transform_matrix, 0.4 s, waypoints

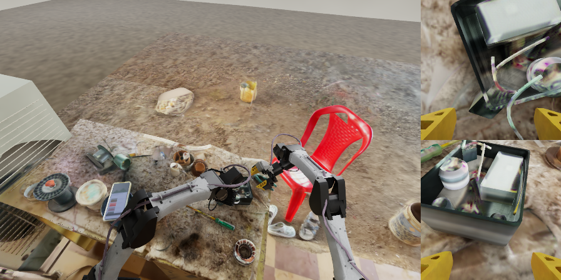R 442 -160 67, -24 80 -55, 94 33 6, 64. L 340 3 85, 38 -13 -91, -29 -96 1, 63. Camera -76 48 851, 70 2 -71, 5 -100 2
right matrix: -0.231 0.943 -0.240 0.442 0.501 0.327 0.801 -0.160 0.834 0.065 -0.548 0.067; gripper: 0.064
left matrix: 0.878 -0.287 0.384 0.340 -0.257 -0.958 -0.127 0.003 0.405 0.013 -0.914 0.085; gripper: 0.063

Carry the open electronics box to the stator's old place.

right matrix: -0.391 0.881 -0.266 0.435 0.464 0.438 0.769 -0.142 0.795 0.177 -0.581 0.043; gripper: 0.068
left matrix: 0.879 -0.269 0.393 0.338 -0.242 -0.963 -0.117 0.005 0.410 0.007 -0.912 0.052; gripper: 0.062
